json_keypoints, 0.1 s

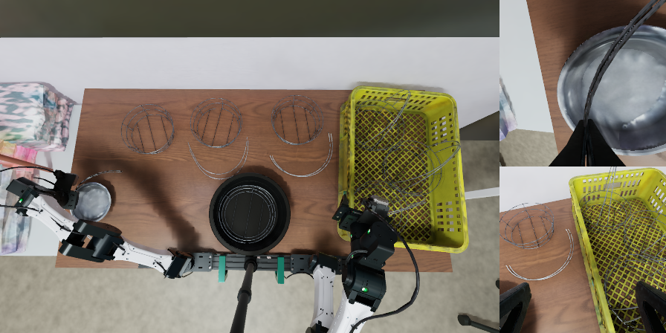R 214 -316 340, 79 -24 -57, -29 -96 0, 90. L 235 698 107, 11 20 -97, -9 -97 -21, 2. Camera 149 -1 1102, 22 1 -98, 2 -100 -1
{"right": {"points": [119.5, -287.1, 408.6, 229.6, -262.7, 339.8, 197.9, -368.3, 340.1]}, "left": {"points": [221.9, 674.1, 223.5, 233.6, 687.9, 104.3, 235.5, 708.9, 108.9]}}

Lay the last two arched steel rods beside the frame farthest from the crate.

{"right": {"points": [119.8, -287.2, 408.5, 230.0, -262.7, 339.7, 198.0, -368.8, 340.0]}, "left": {"points": [222.0, 674.1, 228.3, 233.6, 691.0, 109.6, 235.4, 710.4, 114.2]}}
